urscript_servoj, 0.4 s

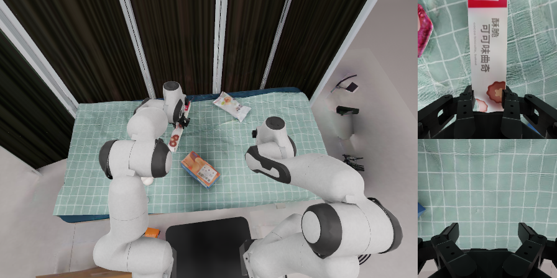R joints 38 -20 -41 -155 -19 138 -32, 392 -259 163, 0 0 -100, 0 -100 0, 85. L joints -8 35 -2 -99 2 134 -41, 658 130 83, 0 0 -100, -27 -96 0, 32. Camera -99 6 1248, 50 -3 -87, -5 -100 0
servoj([0.6586, -0.3453, -0.7200, -2.7073, -0.3399, 2.4128, -0.5635]) # right
rq_move(1) # right
servoj([-0.1379, 0.6116, -0.0425, -1.7351, 0.0311, 2.3456, -0.7139]) # left
rq_move(158) # left

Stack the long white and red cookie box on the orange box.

servoj([-0.2633, 0.3642, -0.0065, -2.0670, 0.0040, 2.4274, -1.0930]) # left
rq_move(255) # left
